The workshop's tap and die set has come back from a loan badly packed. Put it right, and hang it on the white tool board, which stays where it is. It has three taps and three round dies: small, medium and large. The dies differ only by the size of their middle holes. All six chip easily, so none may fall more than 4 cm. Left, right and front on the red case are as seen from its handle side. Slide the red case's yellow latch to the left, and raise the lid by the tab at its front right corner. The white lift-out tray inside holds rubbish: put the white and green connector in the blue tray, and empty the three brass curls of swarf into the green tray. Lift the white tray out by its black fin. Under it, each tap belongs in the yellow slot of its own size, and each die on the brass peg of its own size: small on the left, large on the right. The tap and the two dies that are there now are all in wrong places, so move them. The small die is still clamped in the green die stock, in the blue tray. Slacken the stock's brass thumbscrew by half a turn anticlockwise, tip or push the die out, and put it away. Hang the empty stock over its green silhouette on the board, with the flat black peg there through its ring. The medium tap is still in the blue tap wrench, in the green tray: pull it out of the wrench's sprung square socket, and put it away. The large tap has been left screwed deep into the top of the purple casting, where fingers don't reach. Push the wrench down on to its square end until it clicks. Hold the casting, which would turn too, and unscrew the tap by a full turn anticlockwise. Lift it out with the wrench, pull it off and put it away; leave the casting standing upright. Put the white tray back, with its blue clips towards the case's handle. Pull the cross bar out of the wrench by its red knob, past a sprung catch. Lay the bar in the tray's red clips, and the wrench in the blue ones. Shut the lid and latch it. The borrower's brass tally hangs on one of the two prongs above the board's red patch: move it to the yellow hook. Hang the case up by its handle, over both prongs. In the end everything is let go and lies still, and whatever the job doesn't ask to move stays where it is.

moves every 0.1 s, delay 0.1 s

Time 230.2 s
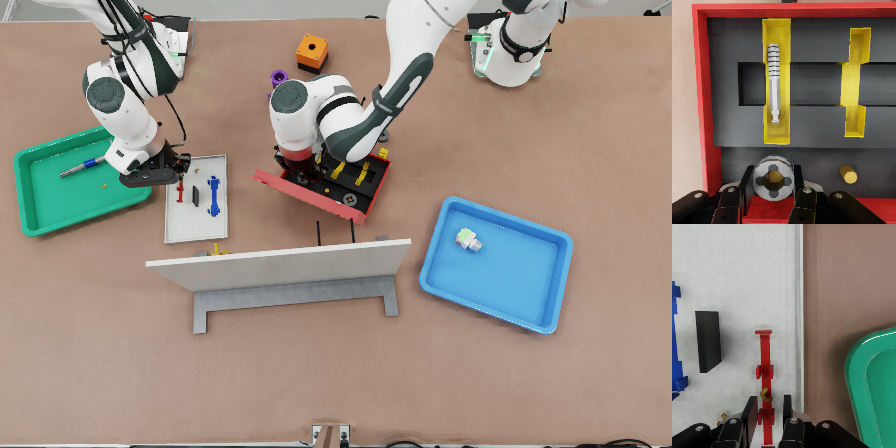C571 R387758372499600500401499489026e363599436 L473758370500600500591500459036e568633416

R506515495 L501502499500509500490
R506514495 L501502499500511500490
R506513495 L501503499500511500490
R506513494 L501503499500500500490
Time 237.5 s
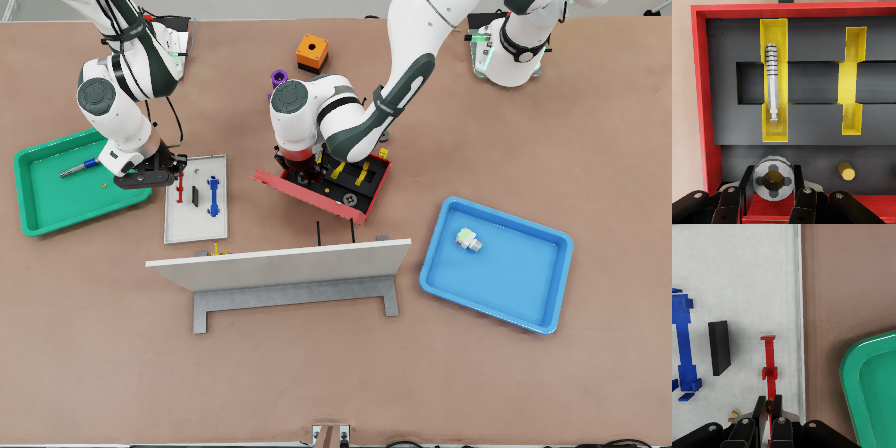C571 R386750369500600502400501491010e363598441 L473758369500600501591500458036e568633415

R461489500 L501503501
R453497501 L501503501
R449502500 L501503501
R449504498 L501503500
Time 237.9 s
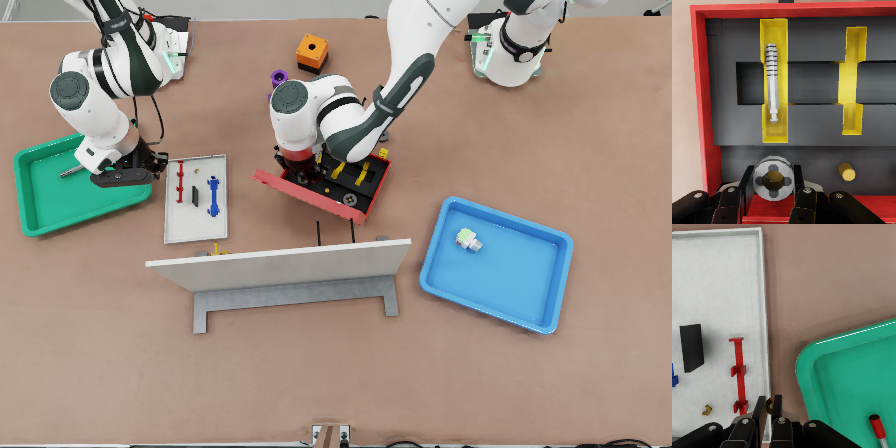C571 R374748367500600501400500491010e362597446 L473758370500600501591500458036e568633415

R451506497 L501502500
R453509496 L501501500499502500490
R454513495 L501501500499505500490
R454517494 L501502501500507500490
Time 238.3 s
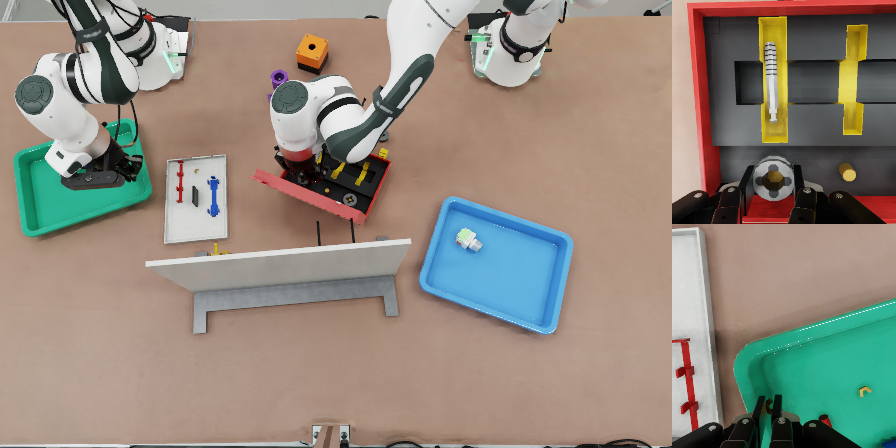C571 R360748366500600501400500492010e359597445 L473759369500600500590500457036e568633415

R455521493 L501501502501508500490
R458522493 L501501502501508500490
R463521491 L501501502501507500490
R469519490 L501501502501507500490
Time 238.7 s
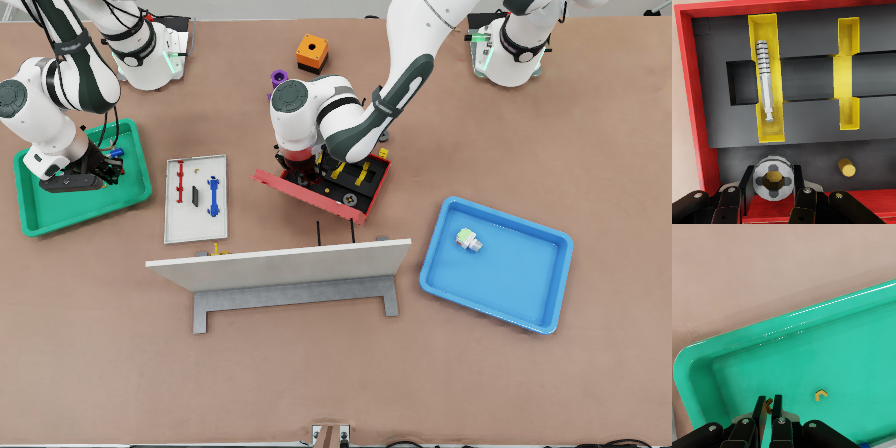C571 R347752366501600501400501493010e355598441 L474759369500600499588499452036e568633415

R478515490499497500490 L500501503502506500490
R483514491499497501490 L501501503502501500490
R486514492499497501490 L501501503502498500490
R487514493 L501501503502495500490
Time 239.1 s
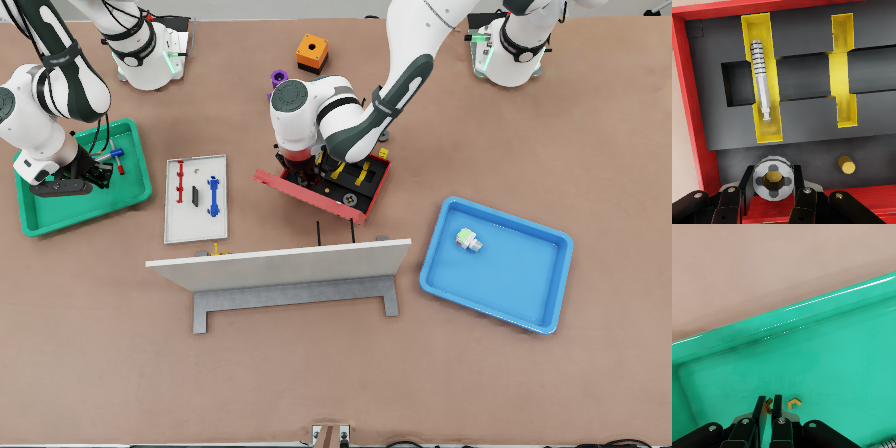C571 R342755365500600501400501492010e353599436 L474759369500600499587499450036e568633415

R487513493 L501501503502494500490
R487513494 L501501503502494500490
R487513494 L501501503502494500490
R488513494 L500501503502493500490
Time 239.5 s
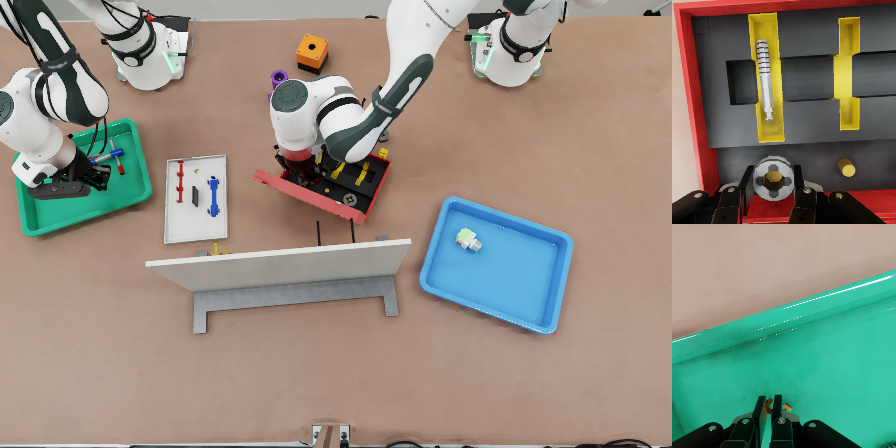C571 R339757364500600501400500492010e352600434 L474759369500600499589499455036e568633415

R490511494 L500502503502489500490
R492509494 L500502503502485500490
R494507495 L500502503502494500490
R495506495 L500502503502504500490
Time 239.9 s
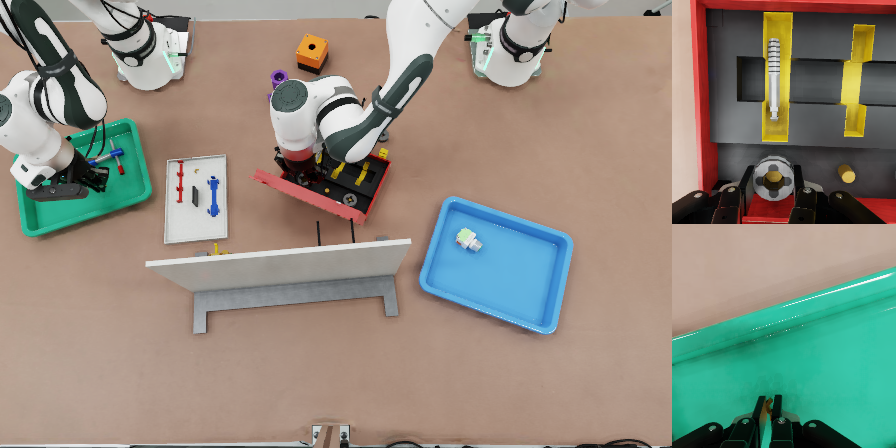C571 R338759364500600501400501493010e351601432 L473759369500600498593499463036e568634416

R495505496 L501502503502506500490
R496505497 L501501503502505500490
R497504498 L501501503502503500490
R499503498 L501501503502502500490
